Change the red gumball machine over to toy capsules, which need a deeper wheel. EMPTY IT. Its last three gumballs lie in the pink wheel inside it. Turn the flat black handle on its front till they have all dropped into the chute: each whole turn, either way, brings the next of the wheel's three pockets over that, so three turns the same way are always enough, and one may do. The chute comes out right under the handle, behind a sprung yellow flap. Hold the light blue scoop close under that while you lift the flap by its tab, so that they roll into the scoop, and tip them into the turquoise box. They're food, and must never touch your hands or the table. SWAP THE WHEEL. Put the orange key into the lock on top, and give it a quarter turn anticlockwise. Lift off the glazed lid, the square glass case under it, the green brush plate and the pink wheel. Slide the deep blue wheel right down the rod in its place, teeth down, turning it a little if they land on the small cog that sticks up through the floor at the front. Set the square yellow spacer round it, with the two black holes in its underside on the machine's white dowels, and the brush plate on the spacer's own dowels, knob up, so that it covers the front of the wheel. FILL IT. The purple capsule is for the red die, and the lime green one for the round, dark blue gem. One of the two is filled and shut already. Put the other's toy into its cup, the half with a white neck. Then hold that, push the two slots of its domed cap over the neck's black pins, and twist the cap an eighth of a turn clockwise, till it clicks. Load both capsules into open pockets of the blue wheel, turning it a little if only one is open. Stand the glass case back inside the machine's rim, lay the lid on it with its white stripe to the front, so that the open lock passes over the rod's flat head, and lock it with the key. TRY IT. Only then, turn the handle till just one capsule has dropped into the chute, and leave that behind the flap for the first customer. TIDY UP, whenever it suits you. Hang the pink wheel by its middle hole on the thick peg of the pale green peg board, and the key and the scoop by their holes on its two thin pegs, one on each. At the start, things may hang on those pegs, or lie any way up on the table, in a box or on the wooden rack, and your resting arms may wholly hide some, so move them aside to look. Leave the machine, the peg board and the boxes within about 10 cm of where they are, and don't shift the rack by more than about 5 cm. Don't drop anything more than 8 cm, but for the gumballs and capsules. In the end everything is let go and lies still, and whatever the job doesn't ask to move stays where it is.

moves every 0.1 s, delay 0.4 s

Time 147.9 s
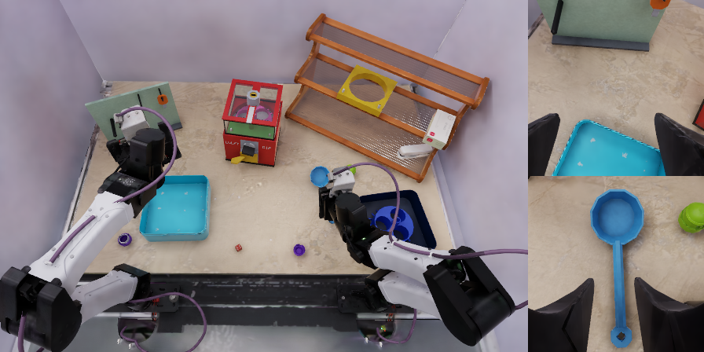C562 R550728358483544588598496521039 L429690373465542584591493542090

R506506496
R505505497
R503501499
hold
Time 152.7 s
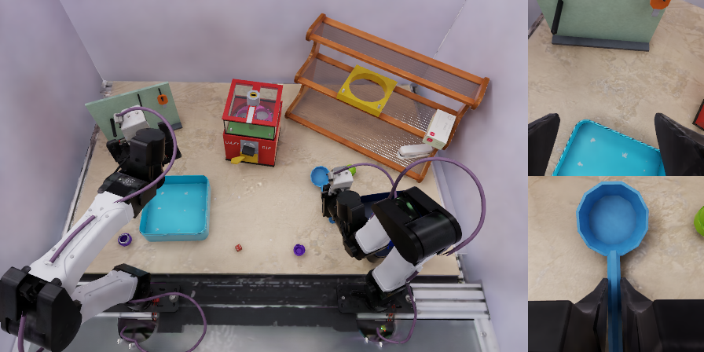C562 R550738366480542588598499522012 L429690373465542584591493542090

R467487480495502499490
R441513469484493495490
R433528465477487492490
R437526477472486489490
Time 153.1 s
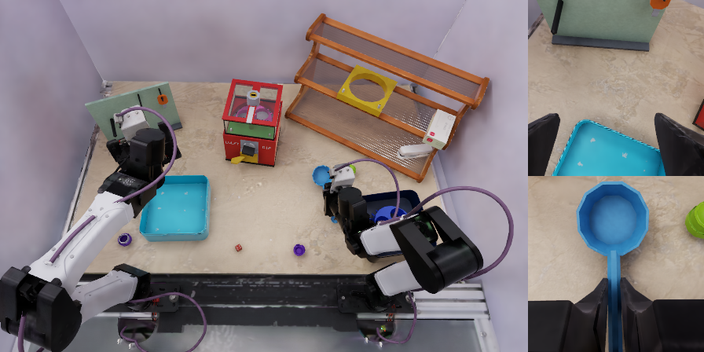C562 R552730366483542589598499519012 L429690373465542584591493542090

R439522484470484487490
R447518485468483484490
R452517479465481481490
R457510487473482484490
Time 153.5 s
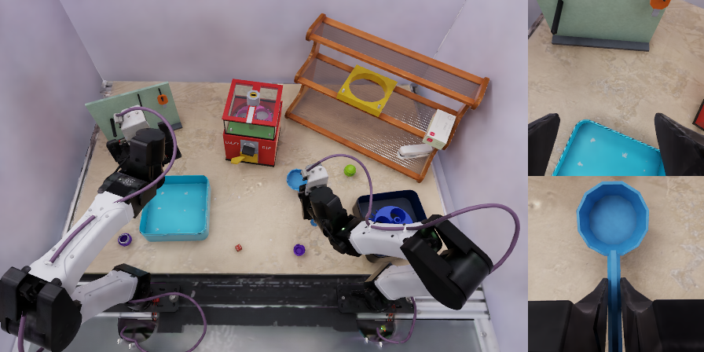C562 R527731358470555578593498538011 L429690373465542584591493542090

R457502497481484489490
R476504504488490492490
R490507509492494494490
R502510506494498495490
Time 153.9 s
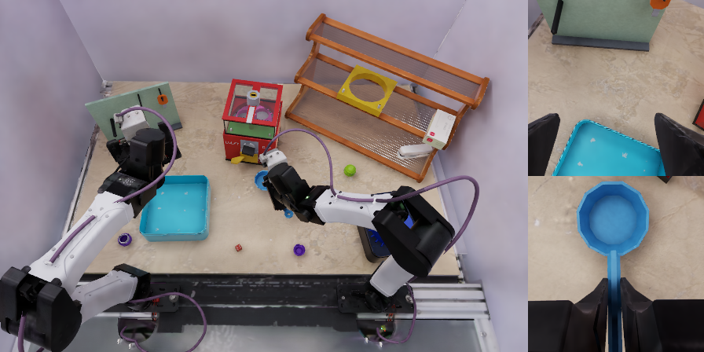C562 R509731361466573559586499551011 L429690373465542584591493542090

R507511506495500496490
R506507503497500497490
R503504501
R502502499
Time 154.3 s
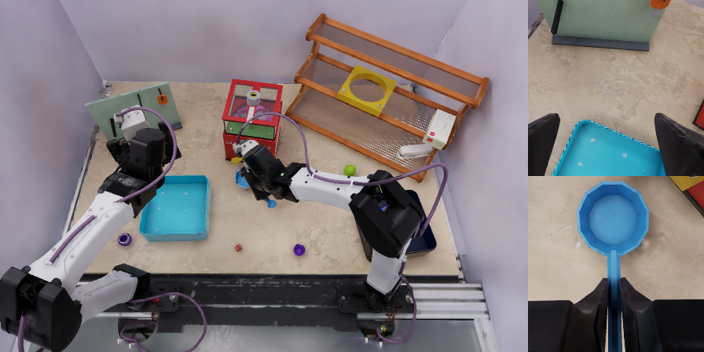C562 R497730364464580548580500560011 L429690373465542584591493542090

R502502499
R502502499
R502502499
R502502500
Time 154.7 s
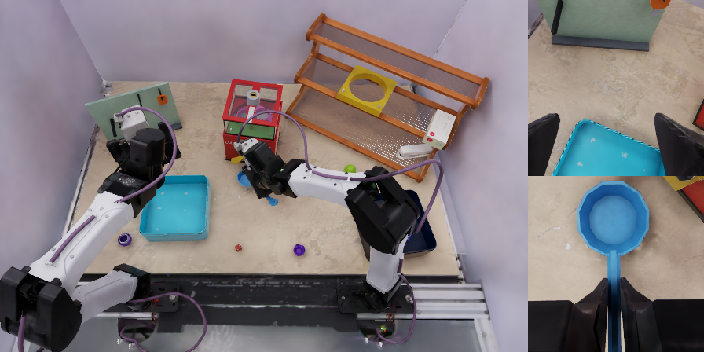C562 R499732365466582546580500560011 L429690373465542584591493542090

R501502500
R501502500
hold
hold
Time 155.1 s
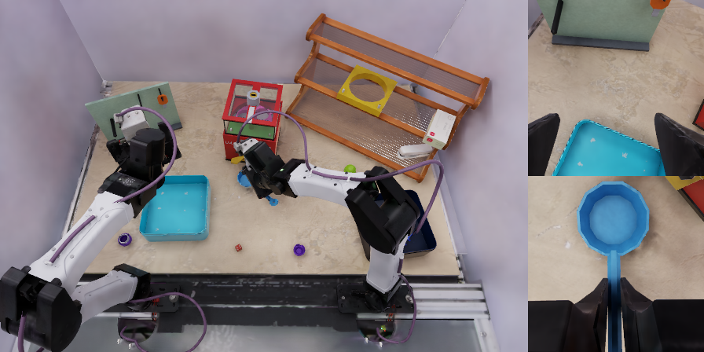C562 R499732365466582546580499560012 L429690373465542584591493542090

hold
hold
R500501503 L522503502495514492460
R499501506500499500490 L545506503491528483460
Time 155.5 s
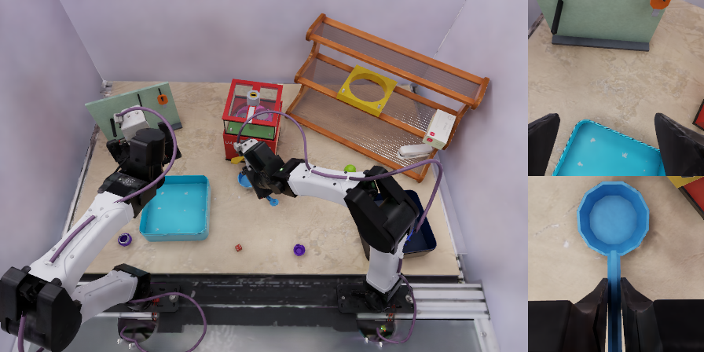C562 R499733365467583545580499560012 L429690373465542584591493542090

R498502513 L562508508488540473460
R498502519 L569505514487545466460
R498501520501499500490 L571508518487548461460
R499501518 L575512517487551457470
R499501511 L574518517488551455490
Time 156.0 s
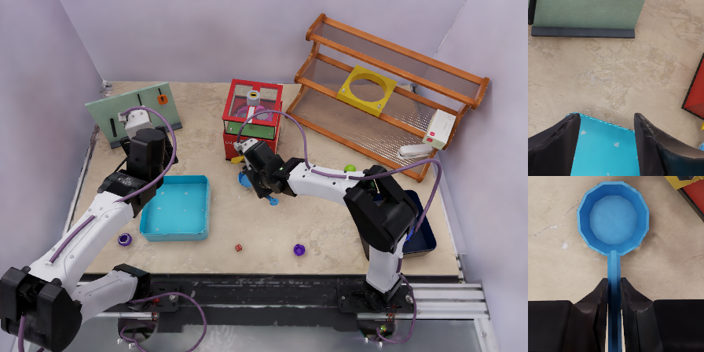C562 R499733366467583545580499560012 L435692373480548585595488530049

R498500507501499500490 L571517519490549453500
R498500503 L565516521493544454500
L559514521495540454500
L546521520498531463500
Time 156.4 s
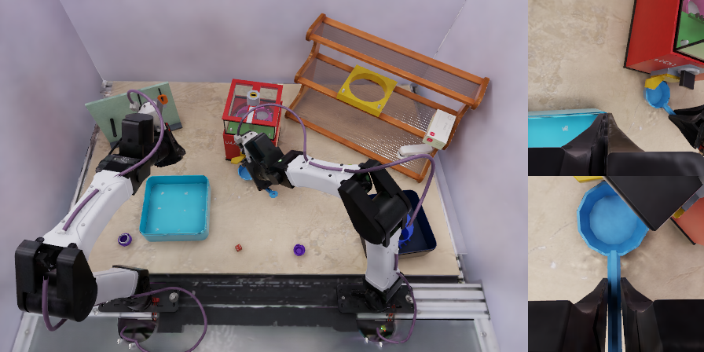C562 R499733373467583545580499560012 L451701378530562573590457500000

L534530521499523471500
L519525514502514482500
L511517509505509488500
L507506505506506492500
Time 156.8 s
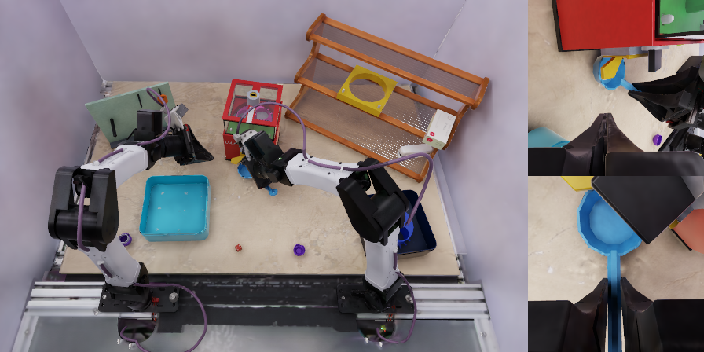C562 R499734374467583546580499560012 L470720384578548539558420484000

L505503504506505493500
L503505501503504495500
L503506498501504496500
L502500498501503496500
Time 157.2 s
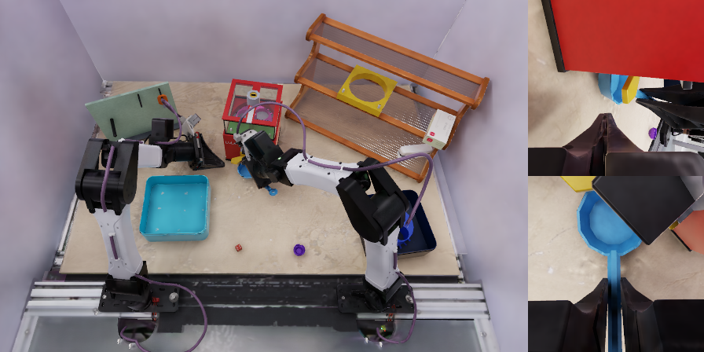C562 R499734374467583546580498560012 L474731387587540531546413482000

L502497498501503496500
L502496498501503496500
L502497497501503496500
L502497497500503496500
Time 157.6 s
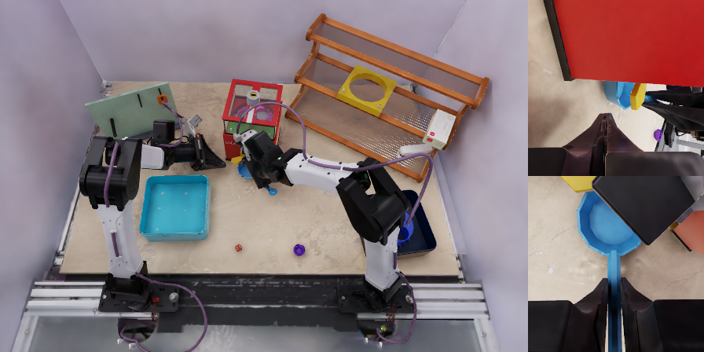C562 R499734374467583546580498560012 L474734388587539530545413481000

L502498497500503496500
L501499497500503497500
L501499498
hold
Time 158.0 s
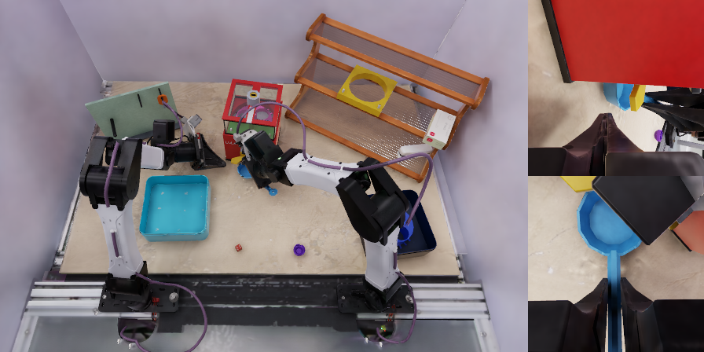C562 R499734374467583546580498560012 L474733388588538530545413479000

L499498501
L499499501
L499499502
L499500502
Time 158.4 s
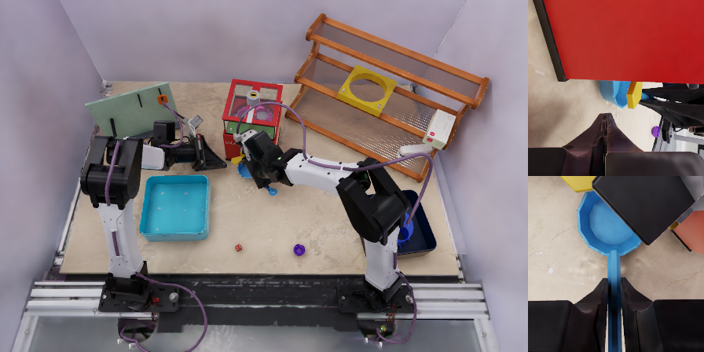C562 R499734374467583546580498560012 L475733387589535528541412479000

L499500502
L499500502
L499500502
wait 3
L509501503
L519502504
L519502504
L519503504
L518501504501499501500
L513500505
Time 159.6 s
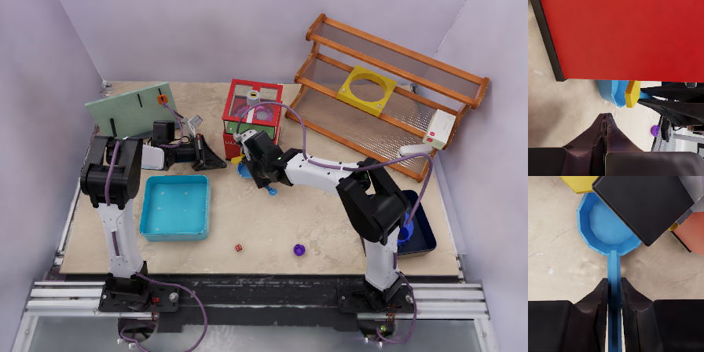C562 R498734374467583546580498560012 L475733387590534528541411478000

L509500504
L506498501
L505496499
L505494497
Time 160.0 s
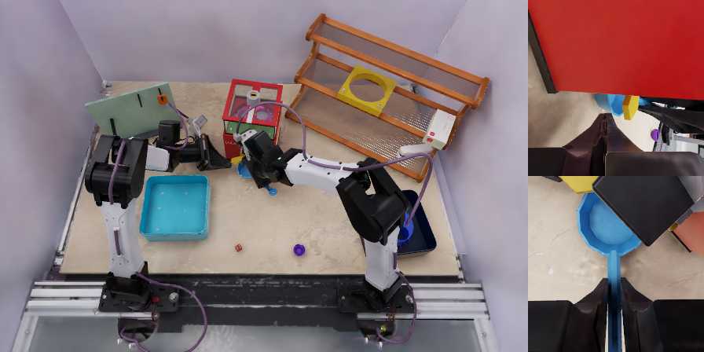C562 R498734374467583546580498560012 L479734387590534528540411477000

L505491495
L505489494
L504486492
L504484491
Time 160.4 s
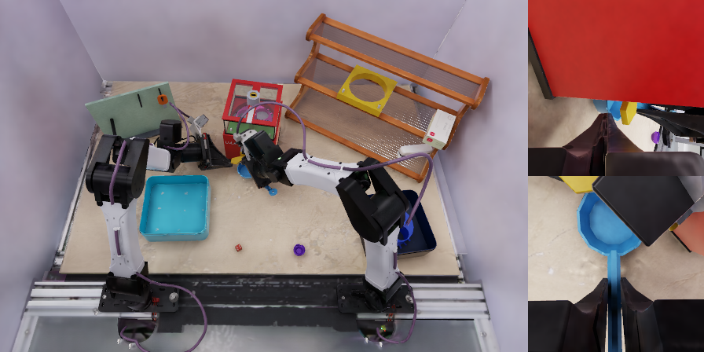C562 R498734374467583546580498560012 L479733388590534529541412477000

L504483490
L504484491
L505485490
L505486491
L505486492
L506487493
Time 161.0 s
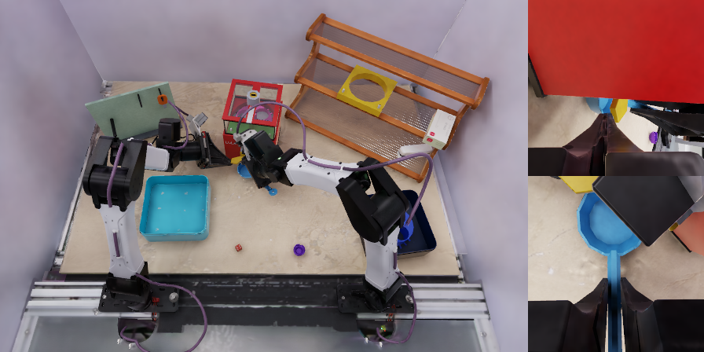C562 R498734374467583546580498560012 L479731388589534530541412476000

L506487493
L506487493
L506487493
L506488494
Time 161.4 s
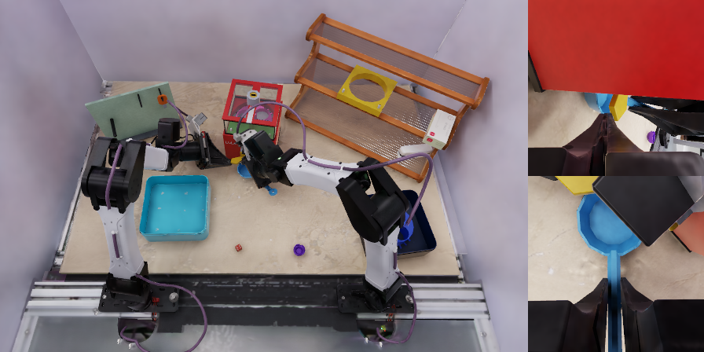C562 R498734374467583546580498560012 L479730387589535530542412478000

L506491496
L506493498
L506495499
L506495499
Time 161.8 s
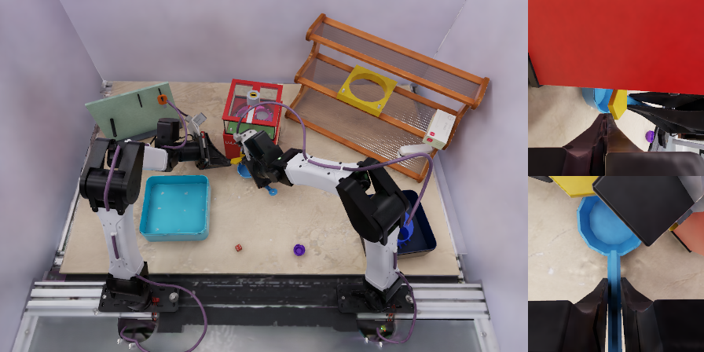C562 R498734374467583546580498560012 L479729386588536530543412479000

L506495499
L506495499
L506495499
L506495499
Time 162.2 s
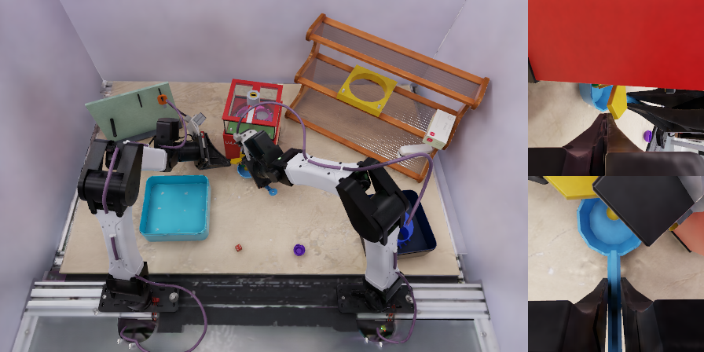C562 R498734374467583546580498560012 L478729386588537530543412480000

L506495499
L506495499
L506495499
L506495499
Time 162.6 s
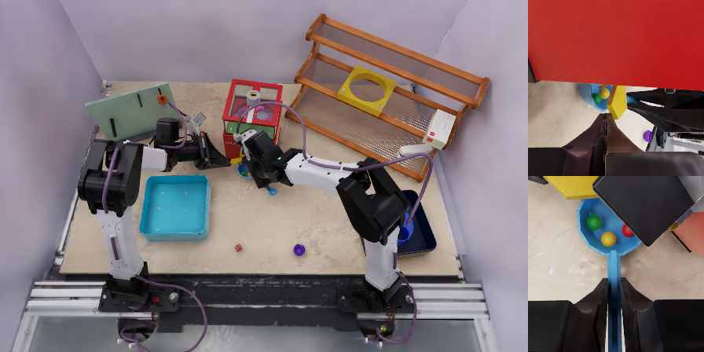C562 R498734374467583546580498560012 L478729386588537530543412480000

L506495499
L506495499
L506495499
L506495499
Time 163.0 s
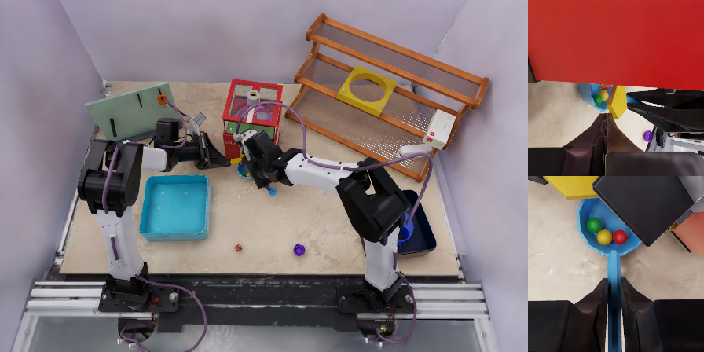C562 R498734374467583546580498560012 L478729386588537530543412480000

L506495499
L506495499
L506495499
L506495499
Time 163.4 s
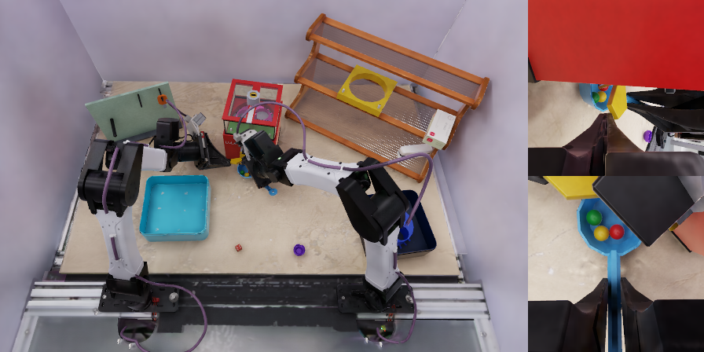C562 R498734374467583546580498560012 L478729386588537530543412480000

L506495499
L506495499
L506495499
L506495499
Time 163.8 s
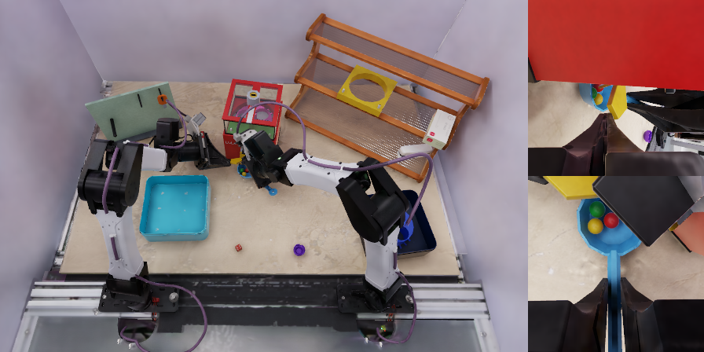C562 R498734374467583546580498560012 L478729386588537530543412480000

L506495499
L506495499
L506495499
L506495499
